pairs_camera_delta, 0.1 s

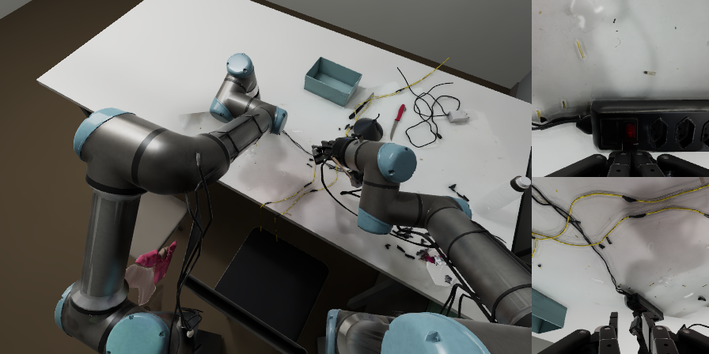R 159 -88 889, -35 -20 91, -87 42 -25, 29. L -43 -248 1164, 10 23 97, -91 -36 18, 0. Camera 952, 2 -49 -87

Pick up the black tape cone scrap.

R: position x=+0 y=+0 z=+0 rotation rx=+0.0 ry=+0.0 rz=+0.1 grip=+1 | L: position x=-29 y=+0 z=-46 rotation rx=-6.4 ry=+2.3 rz=+13.8 grip=+29
